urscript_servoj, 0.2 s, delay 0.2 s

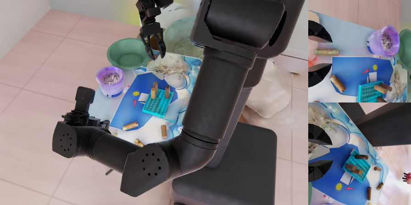R joints -33 -47 63 -72 -6 -33 77, 274 -169 100, -46 57 -68, 78 63 0, 34. L joints -12 44 -29 -82 -3 1 -63, 383 202 71, 3 -65 -76, -100 -5 -1, 46. Camera 23 671 892, 19 -59 -79, -95 -30 0
servoj([-0.5770, -0.8135, 1.0986, -1.2484, -0.0968, -0.5757, 1.3402]) # right
rq_move(164) # right
servoj([-0.2068, 0.7683, -0.5138, -1.4389, -0.0524, 0.0218, -1.1053]) # left
rq_move(129) # left

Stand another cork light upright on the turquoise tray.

servoj([-0.5770, -0.8142, 1.0979, -1.2495, -0.0975, -0.5744, 1.3402]) # right
servoj([-0.2252, 0.7527, -0.5302, -1.3964, -0.0681, -0.0038, -1.1044]) # left
rq_move(132) # left
